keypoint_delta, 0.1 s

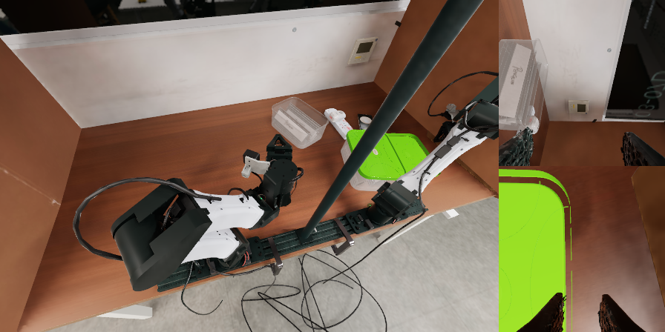R 778 590 597, 0 94 34, 100 1 -3, 23. L 85 449 429, 6 2 100, -1 -100 2, 55. Camera 667, 0 79 61, 100 0 0

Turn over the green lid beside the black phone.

R494530491501499498492500499 L500500500500496501500505500
